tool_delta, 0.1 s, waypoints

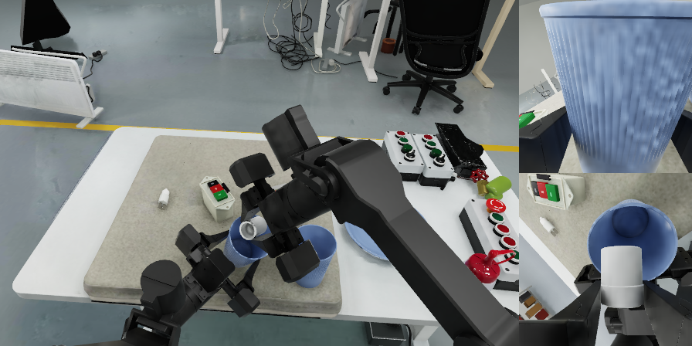R -8 434 345, -49 81 30, 46 54 -71, 27. L -23 539 385, 64 3 77, 70 40 -60, 64. Camera 605, 1 67 74, 100 -2 0

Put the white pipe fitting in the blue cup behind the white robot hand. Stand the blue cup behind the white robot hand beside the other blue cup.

R505504513500501499490 L500500500501499499490
